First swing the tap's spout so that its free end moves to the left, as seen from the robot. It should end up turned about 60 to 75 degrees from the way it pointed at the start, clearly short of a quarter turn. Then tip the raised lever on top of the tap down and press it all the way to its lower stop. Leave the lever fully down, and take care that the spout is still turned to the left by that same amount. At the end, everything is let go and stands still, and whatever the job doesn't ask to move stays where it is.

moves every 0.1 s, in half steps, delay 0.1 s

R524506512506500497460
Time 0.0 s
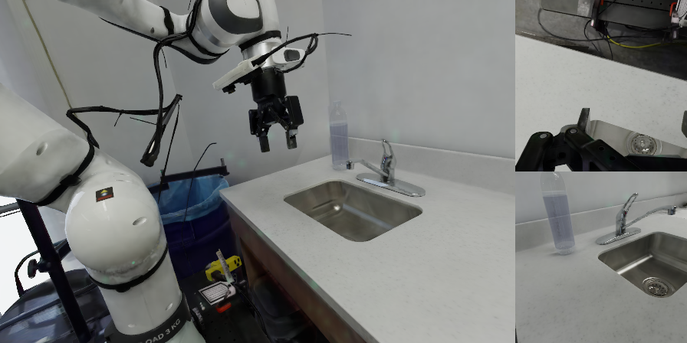C518 R506538389500597478438517577088e413457329

R547512524511500492460
R573518536516502489460
R588524539518502489460
R595526540518504489460
R599524541518502489460
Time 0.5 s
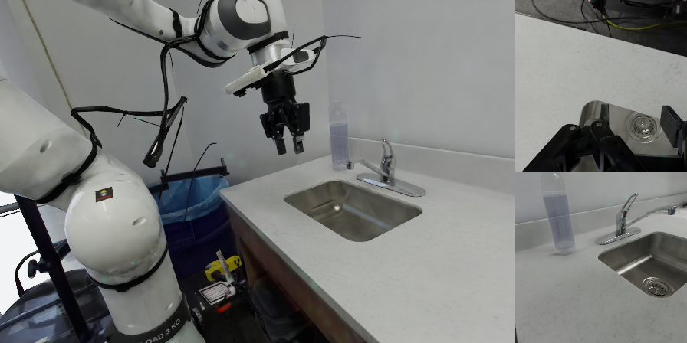C518 R514540394505599485439515578049e417456331

R599522543518502487460
R600518545520502486466
R602516545520502486476
R602516545520502486486
R604516546520500488500
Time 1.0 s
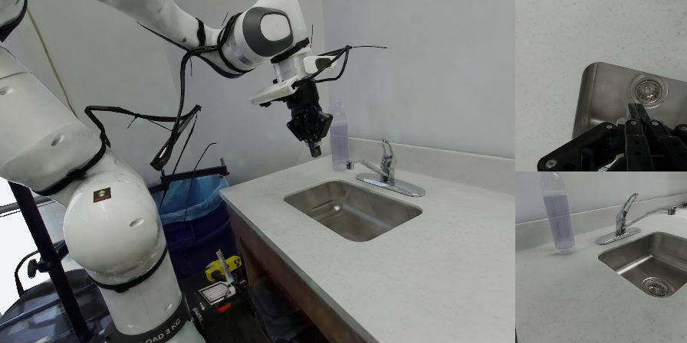C518 R530545402514599497442511580002e425454335

R577510533515500493500
R577510535515500493500
R582510540517500491500
R592512546520500488500
R598516545520498488500
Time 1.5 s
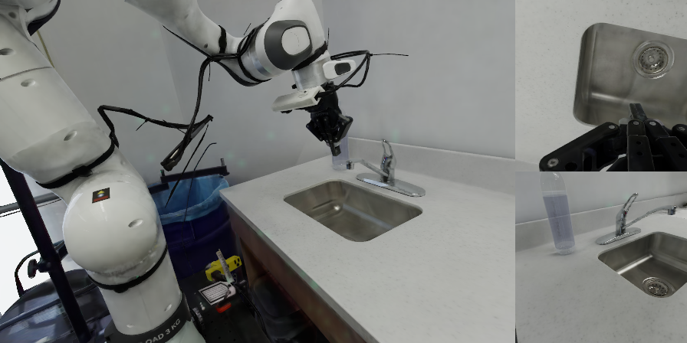C518 R544548408521598506443508582000e434453340

R595518544518498489500
R588516537517498491500
R577512533515500491500
R560506526511500494500
R551502521509498494500
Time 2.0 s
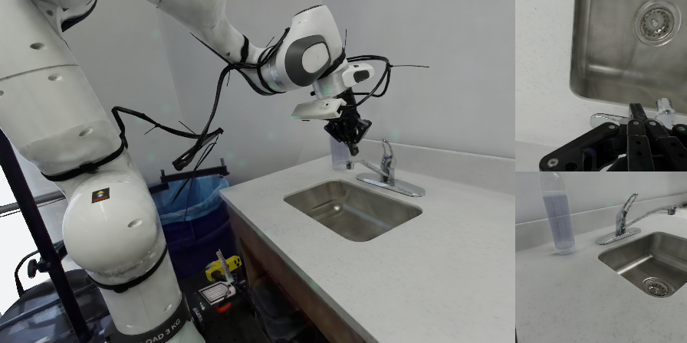C518 R557552415528595515444503583000e444453345

R544498518509498494500
R541496515507498495500
R537498514507498495500
R535498512508498497500
R535500512508498497500
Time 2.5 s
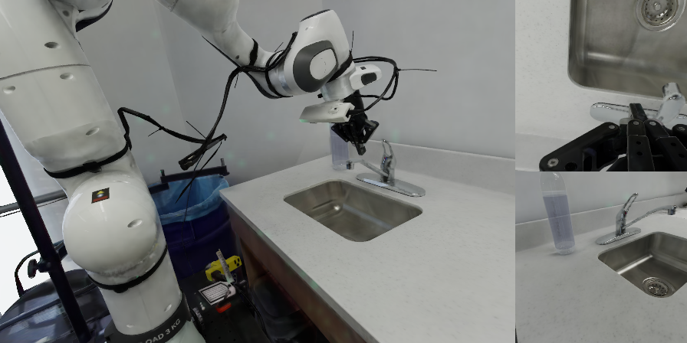C518 R562553417530593519444501583000e448453347

R535500512506498497500
R532498510505498495500
R526496508
R521496506
R517494503
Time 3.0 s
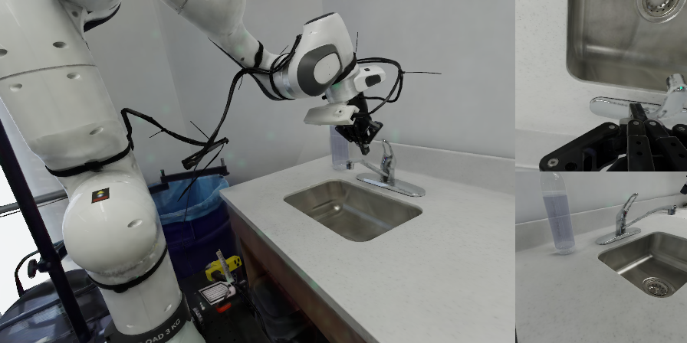C518 R565554419532593521445501583000e451454348

R517494503
R514494501
R514494501
R514496501
R510498500
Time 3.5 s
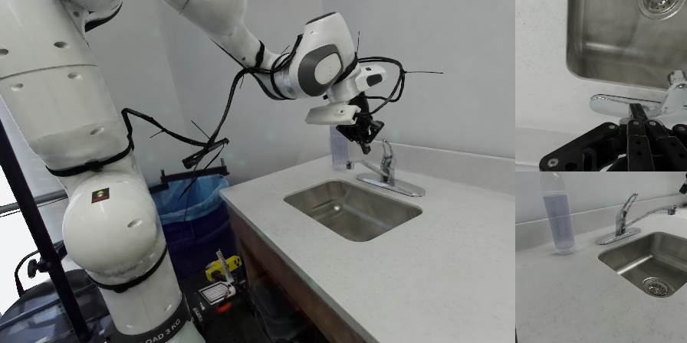C518 R566553419532592522444500583000e451454348

R506500501
hold
hold
hold
hold
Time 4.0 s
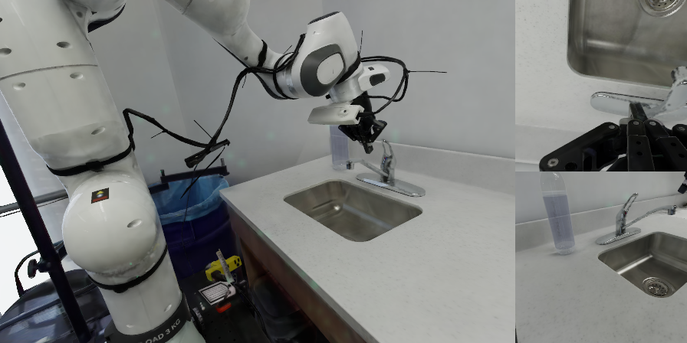C518 R568553419532592522444500583000e453454349

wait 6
R499524514498502502500
R501550528497502505500
R500572545495504507500
R500586559495506507500
R505566548497506505500
R495546552496508503500
R487526551496510503500
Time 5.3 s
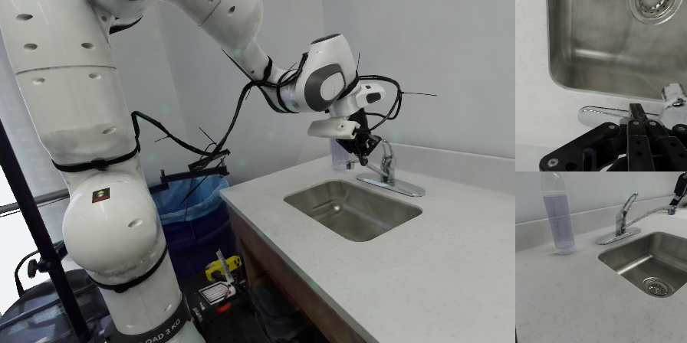C518 R566565426529594521444499583000e459456353

R469510565496516501500
R457502577496520501500
R462500562496518501500
R461500568496520501500
R464502572496522501500
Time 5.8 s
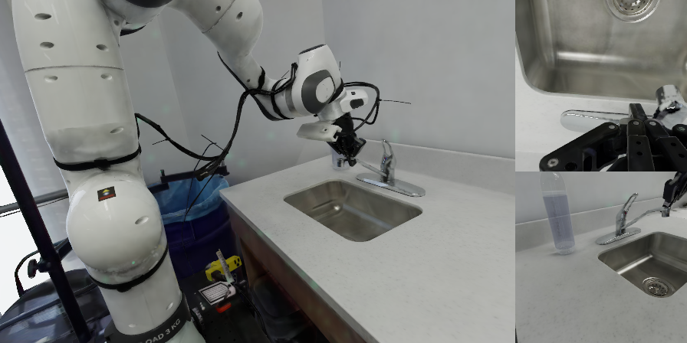C518 R561567437530594519451498587000e461457357

R468502569496522501500
R472502580496524501500
R477502585494526501500
R484502578494524501500
R491504587494524501500
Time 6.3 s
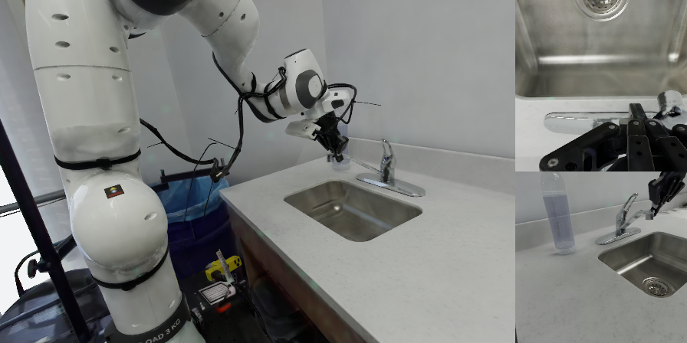C518 R556566450532594516461498592000e462459361

R500504591494526501500
R505504582494524499500
R514506589494524499500
R521506592494526499500
R525504581496524499500
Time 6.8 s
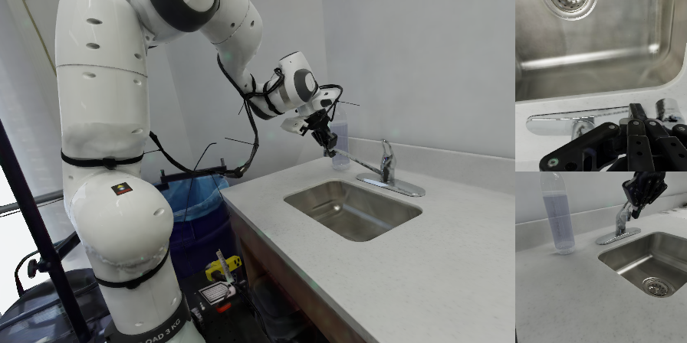C518 R554566465532594511473498596000e467463369

R530504578495524497500
R535504571495522497500
R534490530493518495500
R533476492493514495500
R546456453493508495500
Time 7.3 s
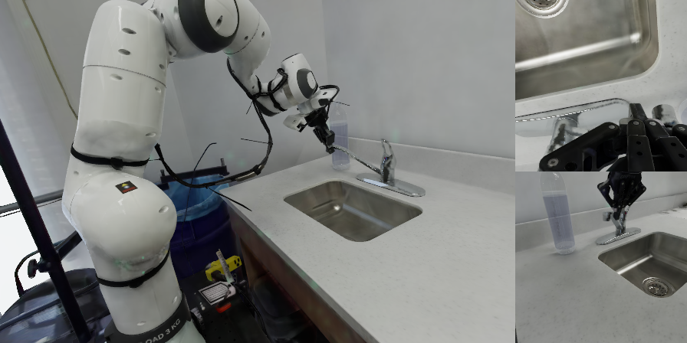C518 R558566477531595509482497598000e472469377

R560438428493506497500
R574426415492500499500
R581420410492496503500
R576430417493496505500
R570442426493496505500
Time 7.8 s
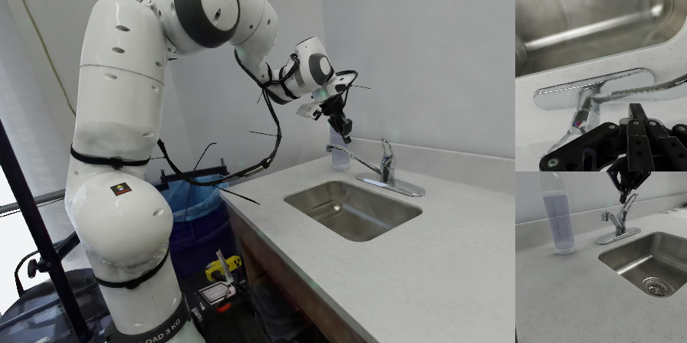C518 R571556466533594508483498598000e473468374

R556456439495496505500
R551470446495498505500
R546478451495498505500
R543486456495500505500
R538490465495500505500
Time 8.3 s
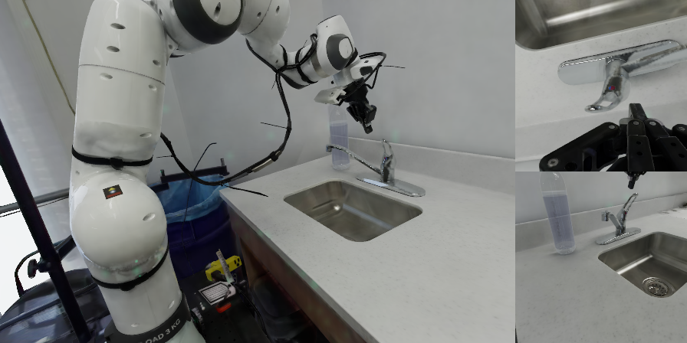C518 R584549456532594508480498598000e476468370

R530496474495502505500
R525500479495502505500
R519500482495500505500
R517500483494500503500
R517498483
